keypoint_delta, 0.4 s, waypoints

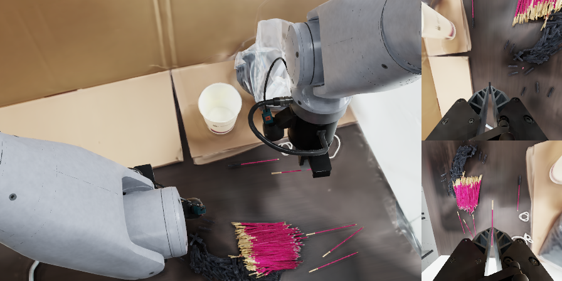R 150 747 293, 3 98 -21, -12 21 97, 1. L -96 771 228, -6 92 38, 17 38 -91, 4. Camera 845, 0 91 41, 100 0 0

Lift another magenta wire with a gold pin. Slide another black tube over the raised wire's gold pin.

R391502512505495486505496476 L537502500488461575492454560
